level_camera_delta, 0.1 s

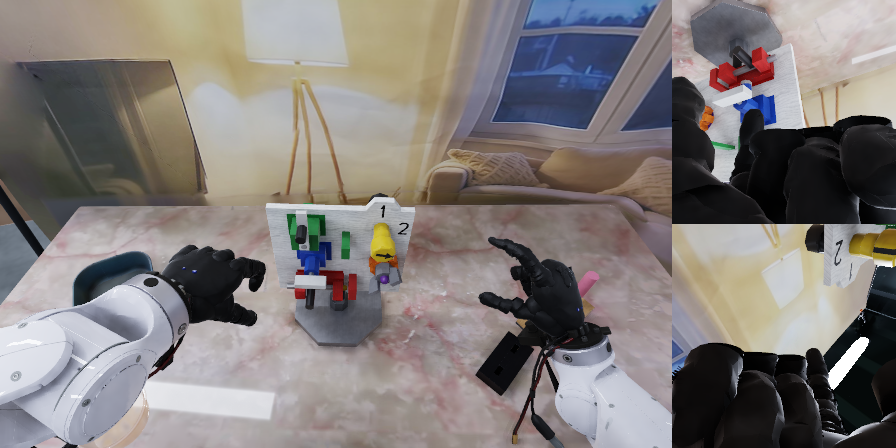R 245 453 353, -96 -2 27, -21 68 -70, 60, tips -33 -115 184, -29 -190 189, -18 -134 104, -4 -136 98, 14 -135 95. L -122 448 291, 64 77 5, -7 -1 100, 35, tips 5 130 196, 7 177 185, 1 131 108, 14 131 99, 30 132 94. Camera 720, 0 71 71, 100 0 0

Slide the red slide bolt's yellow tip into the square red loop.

R500500500500500500501i500500500l500500500 L484501502484492498501
